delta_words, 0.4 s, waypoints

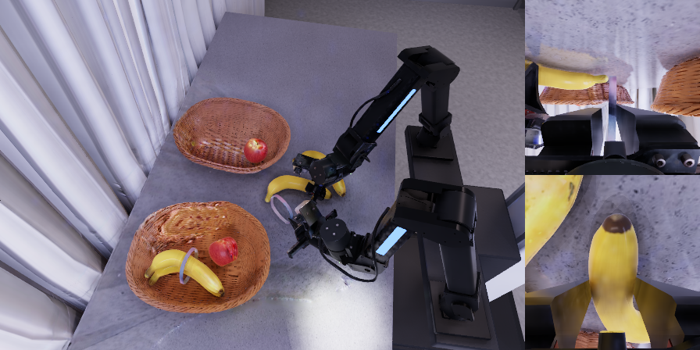R 148 940 587, -37 91 18, -44 0 -90, 37. L 84 883 449, -61 43 67, -74 0 -68, 9. Camera 958, 0 83 56, 100 0 0

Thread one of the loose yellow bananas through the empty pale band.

R up 52 near 1 tipaway 0 close 37 L right 0 tipaway 0 close 9
